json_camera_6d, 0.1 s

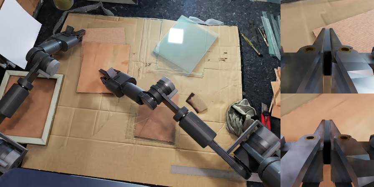R -155 -85 1081, -55 -33 77, 76 -58 29, 0. L -260 -274 1189, 32 -43 84, 92 35 -17, 0. Camera 975, 0 -44 -90
{"right": {"position": [-0.155, -0.085, 1.081], "rotation": [-0.349, -0.743, -0.571, 0.762, -0.580, 0.288], "gripper": 0.000}, "left": {"position": [-0.260, -0.274, 1.189], "rotation": [0.222, -0.833, -0.507, 0.921, 0.349, -0.170], "gripper": 0.000}}

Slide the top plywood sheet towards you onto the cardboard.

{"right": {"position": [-0.154, -0.096, 1.085], "rotation": [-0.339, -0.745, -0.574, 0.767, -0.572, 0.289], "gripper": 0.000}, "left": {"position": [-0.261, -0.274, 1.189], "rotation": [0.222, -0.833, -0.506, 0.922, 0.349, -0.170], "gripper": 0.000}}
